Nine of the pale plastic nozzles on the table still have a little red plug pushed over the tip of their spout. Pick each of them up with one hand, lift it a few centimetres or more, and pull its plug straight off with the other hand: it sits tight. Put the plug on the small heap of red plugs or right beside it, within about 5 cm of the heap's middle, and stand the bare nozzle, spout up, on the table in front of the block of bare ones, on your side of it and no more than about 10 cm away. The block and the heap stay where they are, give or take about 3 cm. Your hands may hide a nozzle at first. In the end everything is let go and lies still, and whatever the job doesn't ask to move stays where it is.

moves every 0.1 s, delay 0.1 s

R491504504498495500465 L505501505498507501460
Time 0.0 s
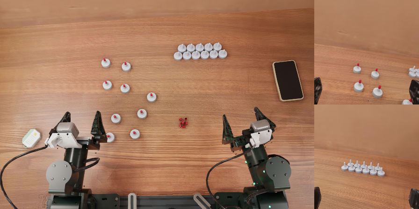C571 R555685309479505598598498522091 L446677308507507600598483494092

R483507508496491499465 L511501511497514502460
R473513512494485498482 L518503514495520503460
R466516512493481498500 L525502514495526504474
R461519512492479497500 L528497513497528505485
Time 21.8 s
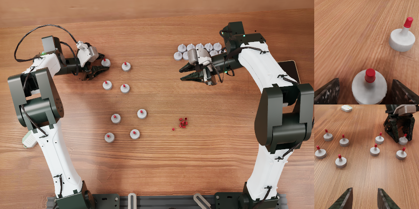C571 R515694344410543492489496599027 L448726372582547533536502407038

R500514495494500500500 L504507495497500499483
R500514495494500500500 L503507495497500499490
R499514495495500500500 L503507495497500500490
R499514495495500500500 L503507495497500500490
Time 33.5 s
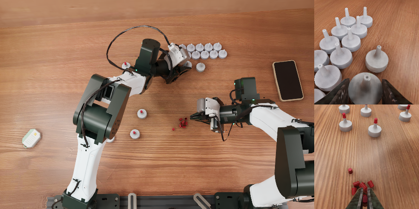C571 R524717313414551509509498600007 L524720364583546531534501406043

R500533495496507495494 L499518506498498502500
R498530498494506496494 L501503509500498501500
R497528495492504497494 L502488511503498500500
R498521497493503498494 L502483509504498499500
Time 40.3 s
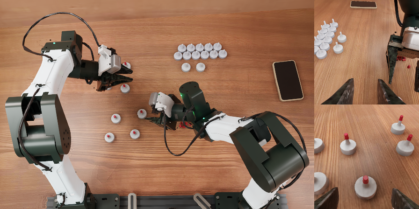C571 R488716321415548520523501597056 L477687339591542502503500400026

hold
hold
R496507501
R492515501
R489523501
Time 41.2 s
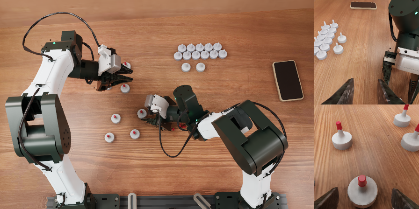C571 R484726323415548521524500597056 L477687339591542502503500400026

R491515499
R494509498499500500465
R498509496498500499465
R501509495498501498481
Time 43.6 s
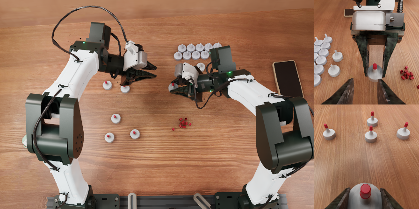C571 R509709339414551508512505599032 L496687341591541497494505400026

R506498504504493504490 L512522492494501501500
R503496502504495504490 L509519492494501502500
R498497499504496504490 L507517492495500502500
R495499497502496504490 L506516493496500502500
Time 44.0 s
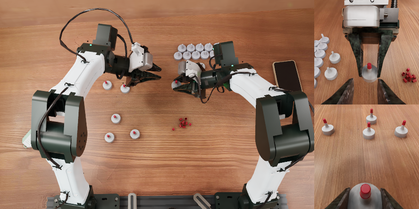C571 R510709342414550507509502600032 L499690341591541495493503400026

R493502496501497504490 L506517493496500502500
R493504496500497504490 L506518493496500502500
R493504495499497503490 L506519493496500502500
R493503492498497503490 L504517492496500502500
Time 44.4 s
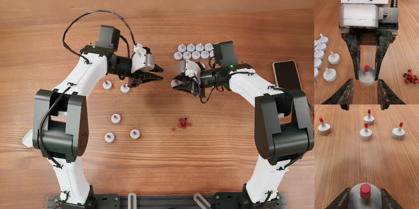C571 R510711343414550508509500600032 L501692341591541495493503400026

R494501493498497503490 L503514492496500502500
R494499492499497503490 L502512493496500502500
R495499492498498503490 L502511493497500502500
R495499492498498503490 L502511493497500502500
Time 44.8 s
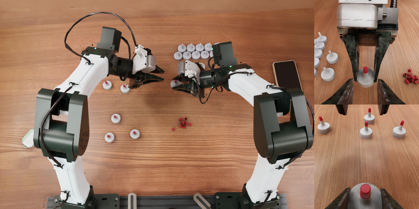C571 R510711343414550508509499600032 L501693341591541495493502400026

R495499492498498503490 L502511493497500502500
R495499491498497503490 L502510493497500502500
R495500490498497503490 L502510493497500502500
R495500490498497503490 L502510493497500502500
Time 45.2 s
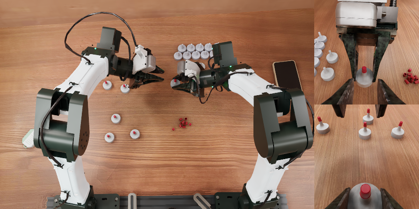C571 R510711344413549508509499600032 L501693341591541495493502400026

R495500490498497503490 L502510493497500502500
R495500490498497503490 L502510493497500502500
R495500490498497503490 L502508495
R496500491498498502490 L501505498
R498501493498498502490 L500503499
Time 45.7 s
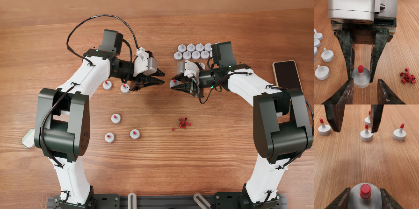C571 R509711342412548506507500600031 L502695339591542493493499400026

R499501495 L499502500
R500500497
R501501497
R501501498
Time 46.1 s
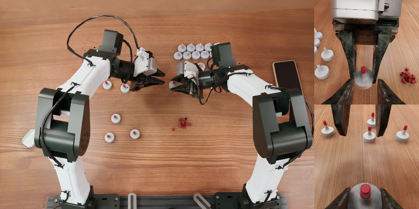C571 R508710342412547506507500600031 L502695339591542493493499400026

R501502498
R501502498
R501502498
R501502498
R501502498
R501502498
R501502498
R501502498
R501501499
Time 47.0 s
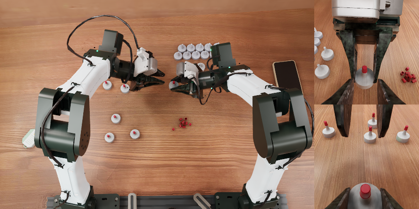C571 R508711341412547505506501600031 L502696339590542494493500400026

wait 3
L508504500501499500500
L514508500
L514507499498498500500
L513506498496497500500
L511505500497497500500
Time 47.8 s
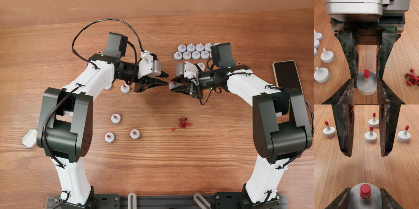C571 R508711341412547505506501600031 L505699340591542496494502400026

L510505499496497501500
L510503499497498501500
L508502500498498501500
L507503500
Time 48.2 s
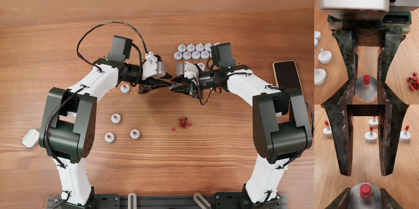C571 R508711341412547505506501600031 L508700339590542496496500400026

L507504500499498500500
L508505499
L507503499498498500500
L504502499498498500500
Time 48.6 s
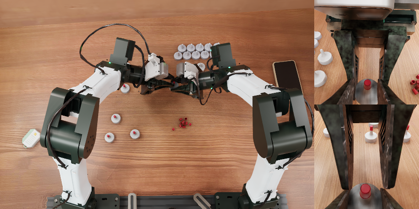C571 R508711341412547505506501600031 L510702339591542497497501400026

L502501500
L502499500
L502498501
L502498501
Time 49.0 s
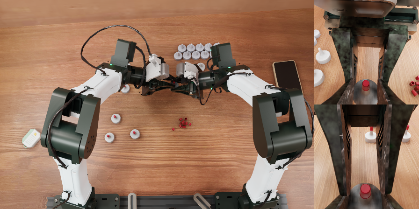C571 R508711341412547505506501600031 L510702339591542498498499400026

L502498501
L502498501
L502498501
L502498500
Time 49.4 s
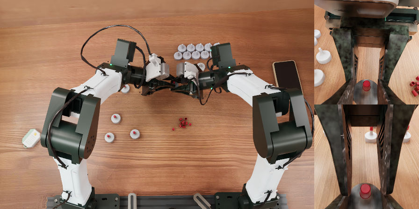C571 R508711341412547505506501600031 L510702339591542498498499400026

L502498500
hold
hold
hold
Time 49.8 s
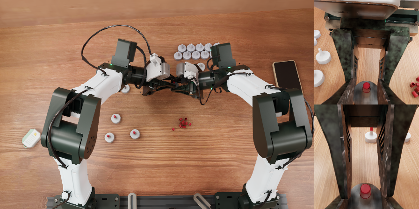C571 R508711341412547505506501600031 L510702339591542498498499400026

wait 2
L500499500500500500474
L500499500500500500474
L500498500500500500493
L499498501500500500494
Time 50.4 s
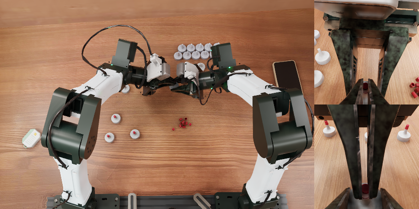C571 R508711341412547505507501600031 L511702339591542498498499400007

L499498501501500500494
L499498501
R502506500 L497487501
R505511500 L494475501
R506516500 L493460502
R509519503 L494443506506501498494
R513521506502503496490 L493429508509501496494
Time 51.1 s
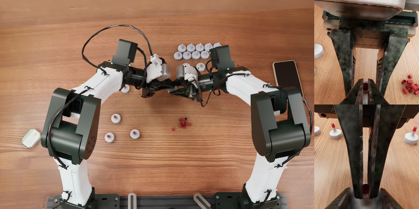C571 R506710339408539500501503600031 L509702336587548494499489401007

R518526507502504493490 L493418510511501494494
R520531508500506489490 L494424511512501491494
R519528509501506489490 L495438511513501491494
R519511512502505494490 L493467494508501495494
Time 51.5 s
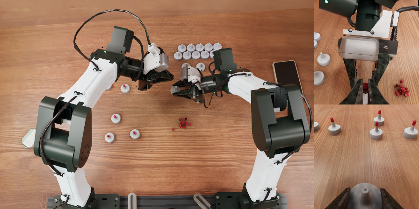C571 R511717340410544503505504600031 L508686339589546497499495400007

R525505516503505496490 L489483479504500497494
R534504521502506497490 L489495473504498499494
R538502527504507497490 L493503476506496500494
R538498531507506497490 L497515479503495501494
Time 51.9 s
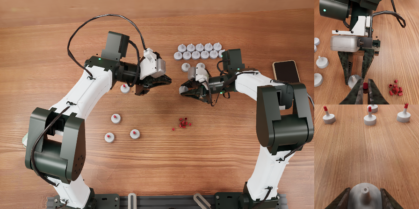C571 R520719342411546507511508599031 L506687332589545499500500400007

R537496530507506498490 L498524480499493503494
R537496530507506498490 L501527481498493504494
R538497529506506498490 L502527481498493504494
R537496529506506498490 L502526483498493504494
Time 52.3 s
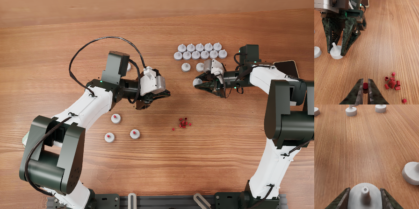C571 R534719350413547515520506598031 L506700324588548505506500400007

R538496529506506498490 L502526484498492504494
R537497528506506498490 L502527485498492504494
R537498529505506498490 L502528485498492504494
R529504531505505498490 L503530488498492505494
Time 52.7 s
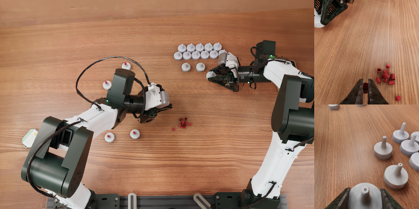C571 R545720356414547522527505596031 L508709318586550510511501401007

R522509533505505498490 L504535491497492505494
R508513530503504499490 L505537495496492505494
R499514529502503499490 L505538498495493505494
R495509525 L505531501496494504494
